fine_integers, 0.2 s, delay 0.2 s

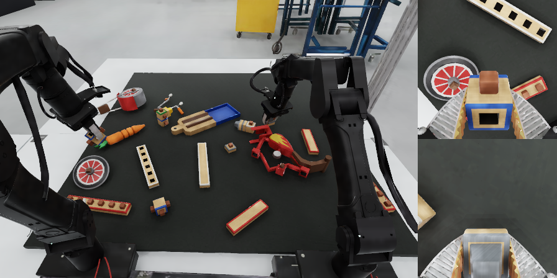R 526 -203 43, 19 13 -97, 49 -87 -2, 30. L 241 319 203, 22 -14 -97, -56 -83 -1, 31. Camera -195 -3 566, 75 4 -66, 4 -100 -1
52555,-20297,4278,-29502,-7603,-3408,3043,24120,31896,20287,29151,-8949,3824,3096

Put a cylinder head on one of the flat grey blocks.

48617,-14562,11778,-29490,-7598,-4157,0,24124,31904,20291,29147,-8948,3845,0
